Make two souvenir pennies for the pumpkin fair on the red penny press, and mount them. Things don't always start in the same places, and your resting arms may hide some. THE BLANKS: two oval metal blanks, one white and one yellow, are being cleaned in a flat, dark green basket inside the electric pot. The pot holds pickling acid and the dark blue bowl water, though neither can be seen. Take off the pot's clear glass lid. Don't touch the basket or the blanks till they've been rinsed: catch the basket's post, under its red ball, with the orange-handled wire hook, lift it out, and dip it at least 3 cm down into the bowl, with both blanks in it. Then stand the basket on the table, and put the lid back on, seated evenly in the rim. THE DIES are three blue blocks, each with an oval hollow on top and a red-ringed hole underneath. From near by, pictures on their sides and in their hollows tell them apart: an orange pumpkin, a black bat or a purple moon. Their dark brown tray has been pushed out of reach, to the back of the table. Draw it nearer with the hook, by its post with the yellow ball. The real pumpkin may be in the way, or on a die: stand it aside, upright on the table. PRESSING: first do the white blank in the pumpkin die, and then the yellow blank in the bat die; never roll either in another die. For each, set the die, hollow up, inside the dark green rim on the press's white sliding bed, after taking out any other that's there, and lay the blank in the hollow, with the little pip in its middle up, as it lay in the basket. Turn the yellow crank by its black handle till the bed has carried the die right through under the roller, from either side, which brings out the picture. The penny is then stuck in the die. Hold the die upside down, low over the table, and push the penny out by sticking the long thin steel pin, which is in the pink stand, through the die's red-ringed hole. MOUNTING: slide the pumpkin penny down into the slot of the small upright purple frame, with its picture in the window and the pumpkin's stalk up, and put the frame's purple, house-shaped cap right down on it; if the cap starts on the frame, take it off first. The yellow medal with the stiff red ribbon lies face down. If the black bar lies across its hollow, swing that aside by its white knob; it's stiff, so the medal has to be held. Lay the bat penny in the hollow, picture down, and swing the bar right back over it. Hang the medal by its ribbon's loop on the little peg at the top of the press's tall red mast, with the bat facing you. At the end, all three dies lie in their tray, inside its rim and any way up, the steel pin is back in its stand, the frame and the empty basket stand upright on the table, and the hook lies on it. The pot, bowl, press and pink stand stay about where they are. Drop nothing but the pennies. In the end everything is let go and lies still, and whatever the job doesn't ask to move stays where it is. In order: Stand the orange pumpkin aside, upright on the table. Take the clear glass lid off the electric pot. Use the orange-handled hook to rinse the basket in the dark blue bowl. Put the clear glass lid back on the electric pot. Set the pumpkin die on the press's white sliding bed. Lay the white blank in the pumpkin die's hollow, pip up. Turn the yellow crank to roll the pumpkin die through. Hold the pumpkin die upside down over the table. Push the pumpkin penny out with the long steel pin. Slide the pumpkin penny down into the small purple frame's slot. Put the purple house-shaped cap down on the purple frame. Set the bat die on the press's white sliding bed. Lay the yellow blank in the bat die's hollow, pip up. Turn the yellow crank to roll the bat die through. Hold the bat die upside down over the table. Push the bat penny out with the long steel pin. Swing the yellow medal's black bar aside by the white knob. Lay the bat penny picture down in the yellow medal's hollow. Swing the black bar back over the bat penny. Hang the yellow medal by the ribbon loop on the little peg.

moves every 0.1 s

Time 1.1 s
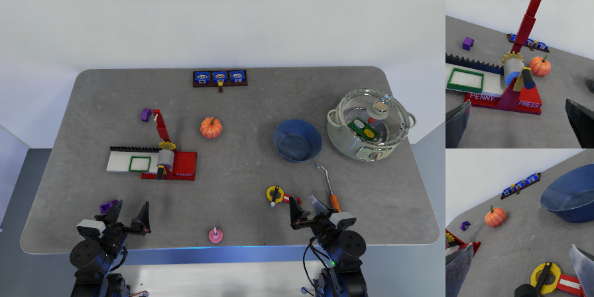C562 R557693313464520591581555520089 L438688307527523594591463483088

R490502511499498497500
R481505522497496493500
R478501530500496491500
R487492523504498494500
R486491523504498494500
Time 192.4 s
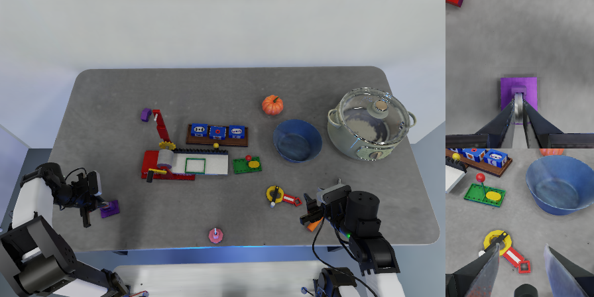C562 R562686314473564572594499535040 L405715313533594511532500405007

L500505500
L501507499
L501505499
L500502500500500499515
L500500500500500499515
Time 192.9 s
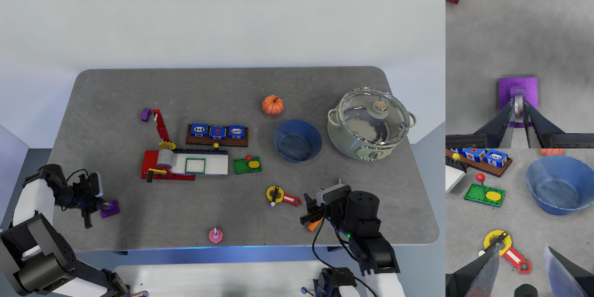C562 R562686314473564572594499535040 L405717313533594511532500405014

L500500500500500500512
hold
hold
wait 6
L501483504500498500500
L502466509501497499500
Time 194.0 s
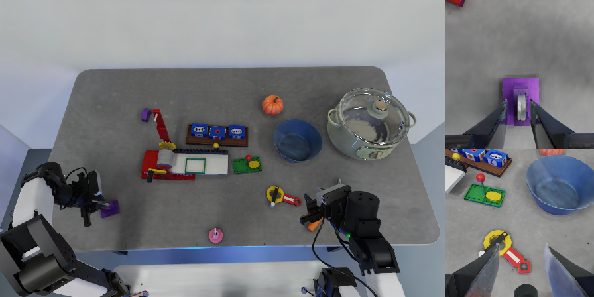C562 R562686314474564572594499535040 L405713315532594512533501406020

L506473521501493498500
L511491529501489496500
L512501534501487495500
L510501539503487496521
L509501541503487496521
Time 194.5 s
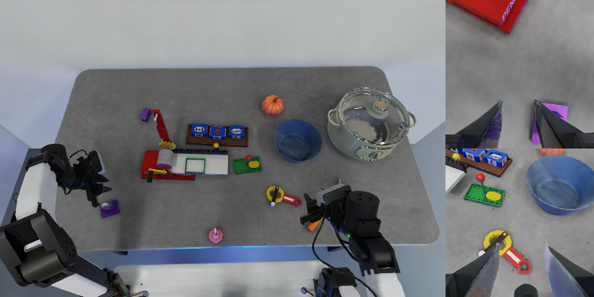C562 R562686314474564572594499535040 L408709329533592520548502412034

L509501540503487496513
L509501540503486497500
L509501541504486497500
L509501541504486497500
L508501541503486496500
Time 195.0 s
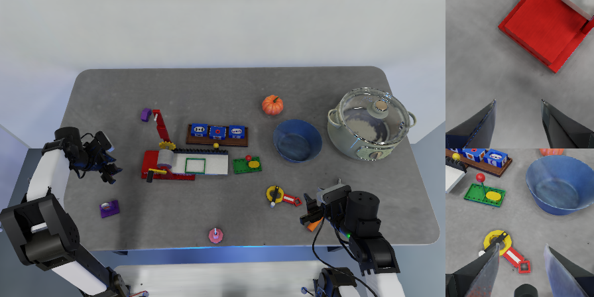C562 R562686314474564572594499535040 L412709347532590530564503423041

L508501542503487496500
L507502541503487497500
L507502540503486498500
L507501541504486498500
L507501541504486498500
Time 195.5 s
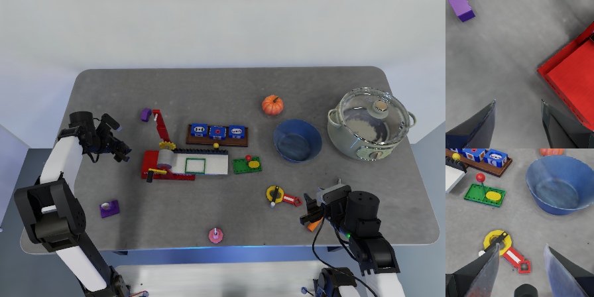C562 R562686314474564572594499535040 L416710365529587540578503438041

L507502541503487497500
L506502542503486497500
L506502541503486497500
L506502541504486498500
L507502541504487498500
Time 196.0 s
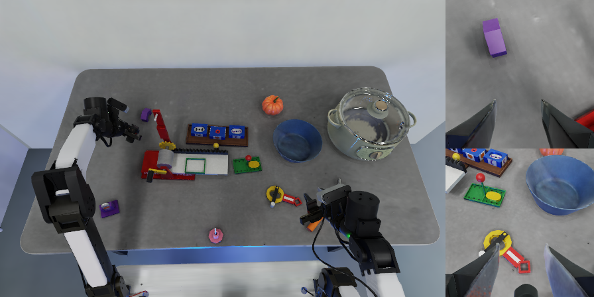C562 R562686314474564572594499535040 L420710383524584549589501454041

L506503538503488498500
L503502526502491499500
L501502521502492499500
L501502521502493499500
L502503521502493499500
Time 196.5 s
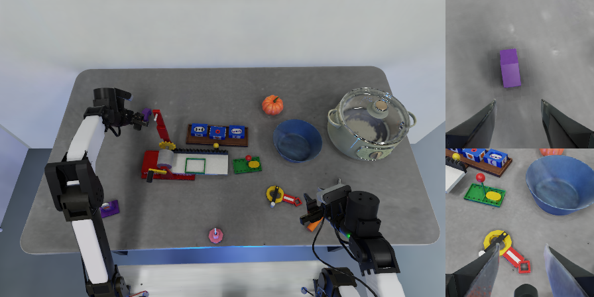C562 R562686314474564572594499535040 L422710395520582554594500466041

L502503518502494500500
L501503515502495500500
L500503513502496500500
L500503512501497500500
L500502512501497500500
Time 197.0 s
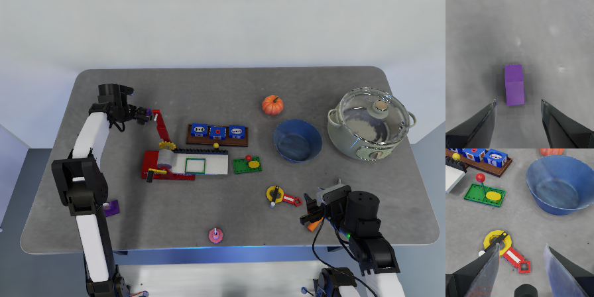C562 R562686314474564572594499535040 L422710400517581556596499472041

L501503510501497500500
L501504509501497500500
L500504507
L499503504
L498503503
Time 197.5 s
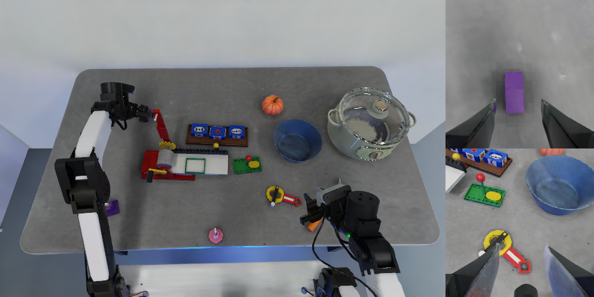C562 R562686314474564572594499535040 L423711402517580557597498474041

L498503503
L498503503
L498503503
L499503503
L499503502
hold
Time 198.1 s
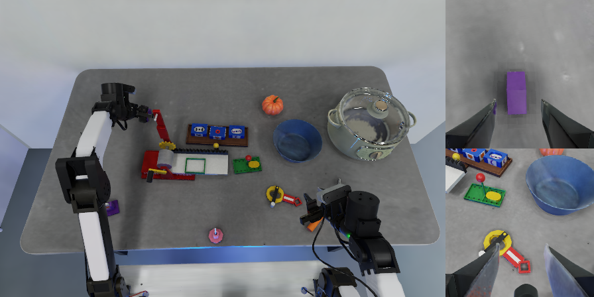C562 R562686314474564572594499535040 L423712402516580557597499474041

hold
hold
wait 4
L501508504
L502516508500499500500
L502515506
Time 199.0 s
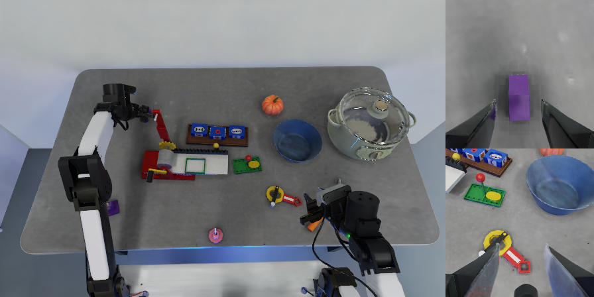C562 R562686314474564572594499535040 L423715404515580558597499475041

L503512505
L502508507
L502510507
L502508503
L502505503
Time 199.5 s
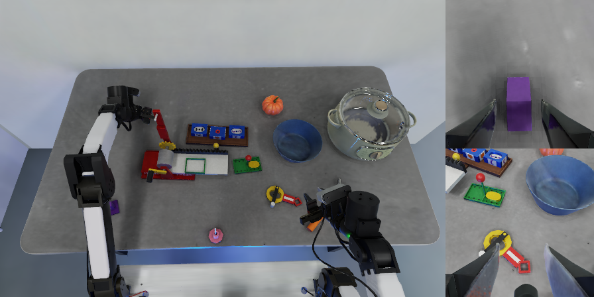C562 R562686314474564572594499535040 L423720407515580558597499475041

L502504504
L502507503
L502508503
L502507504
L502504502
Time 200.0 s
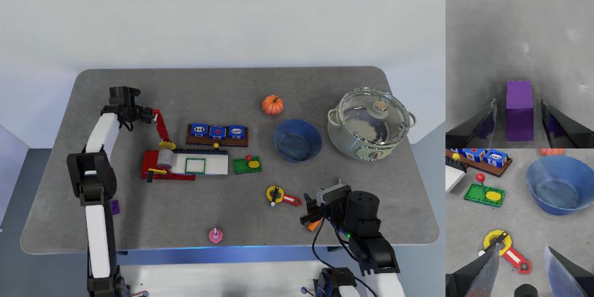C562 R562686314474564572594499535040 L423722408515580558597500475041

L502502501500500500460
L502500500500500500460
L501500500500500500472
L501500500500500500478
L501500500500500500477
L501500500500500500477
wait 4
L500478499
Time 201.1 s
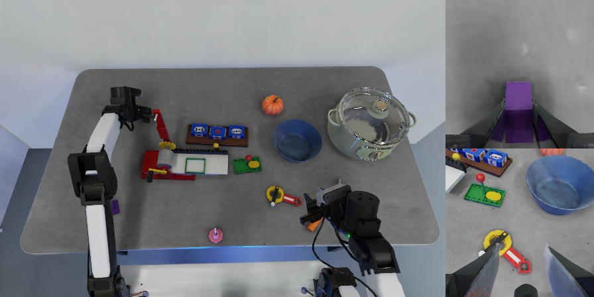C562 R562686314474564572594499535040 L424722409515580558597500475023

L500457499
L495458485501504500490
L490471471502508501490
L490488473501508501490
L489494474503510501490
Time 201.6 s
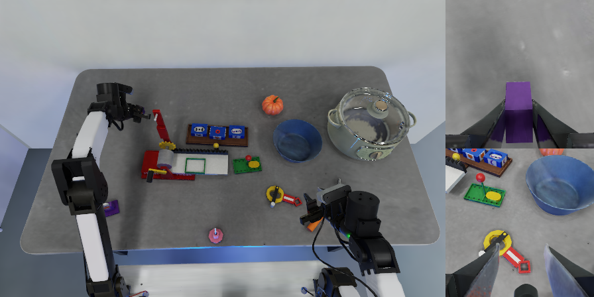C562 R562686314474564572594499535040 L421710400518580557595500469023

L491495469504512501490
L488493466504513501490
L488492466505514501490
L490494465505514501490
L490495465505514501490
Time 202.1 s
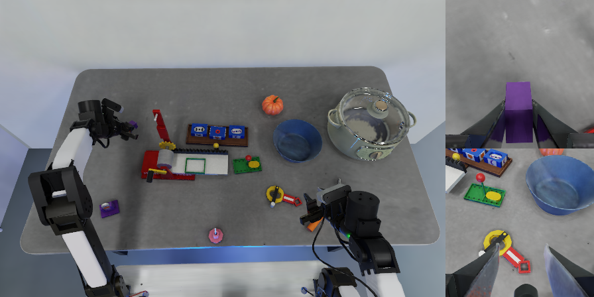C562 R562686314474564572594499535040 L416709383527578556588503453023

L489494465505514501490
L489493464505514500490
L490494464504514500490
L491495464504514500490
L491496461504515501490
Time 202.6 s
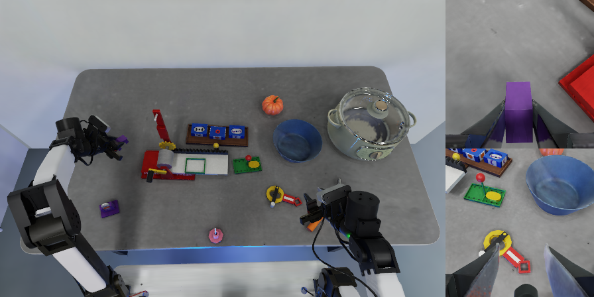C562 R562686314474564572594499535040 L410708366537575555578507438023

L491496461504514501490
L492495461504514500490
L492496460503515500490
L492496460503515499490
L493496459503514499490
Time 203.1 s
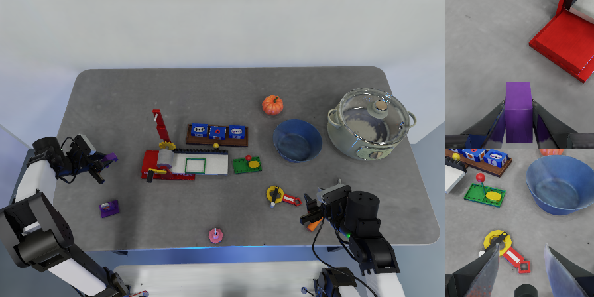C562 R562686314474564572594499535040 L404708348545574550564512424023

L494496459503514499490
L494495459503514499490
L494495459504515499490
L494495459504514499490
L496495462503513499490
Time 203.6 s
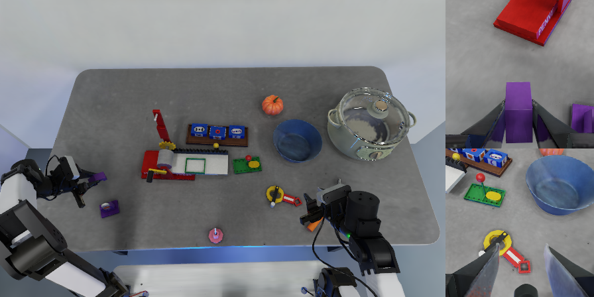C562 R562686314474564572594499535040 L398707331552573544549517414023

L500495473502510498490
L501495478502508498490
L500495480502507498490
L500495480502506498490
L501496483501505498490
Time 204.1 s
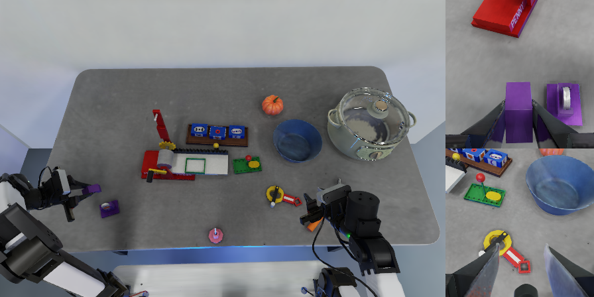C562 R562686314474564572594499535040 L396706322556572540539520410023

L501496485501505498490
L502497487500504498490
L502496488500503498490
L502496489500503498490
L502496489500503498490
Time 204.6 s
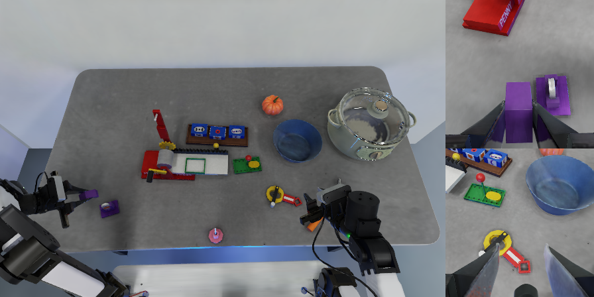C562 R562686314474564572594499535040 L395706318558572539534522408023

L502497489499503498490
L503496492499501497490
L504496494
L504496496
L505496497
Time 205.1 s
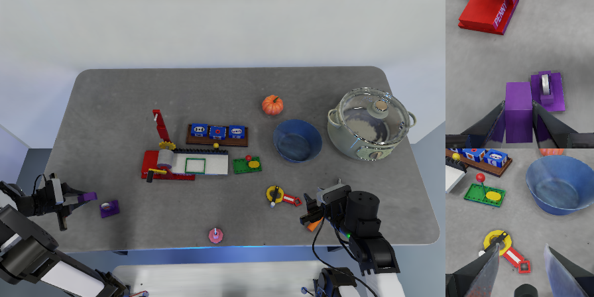C562 R562686314474564572594499535040 L394706316559572538532522408023

L505496497
L505496497
L504497498
L502497499
L501498499
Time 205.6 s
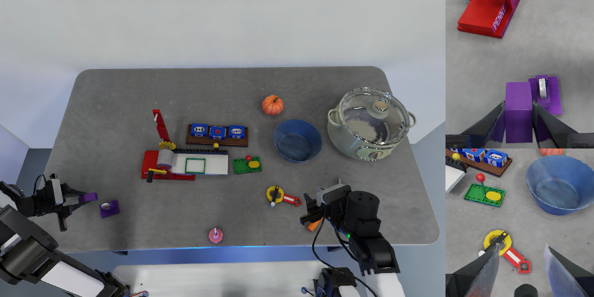C562 R562686314474564572594499535040 L395706315560571537533520408023

hold
hold
hold
L508502497
L515504493
L518505492
